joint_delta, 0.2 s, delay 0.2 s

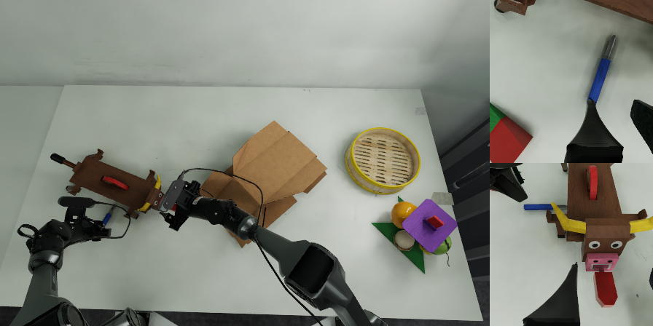R joints 52 128 -95 54 17 -64, 328 215 97, 28 75 -60, 94 -35 0, 72. L joints 35 82 -43 -14 37 47, 256 435 70, 32 7 -95, -3 -100 -8, 40. Camera 62 -21 943, 42 2 -91, 2 -100 -2

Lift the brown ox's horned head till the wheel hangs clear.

R506505501497489506499 L598542478368563789501
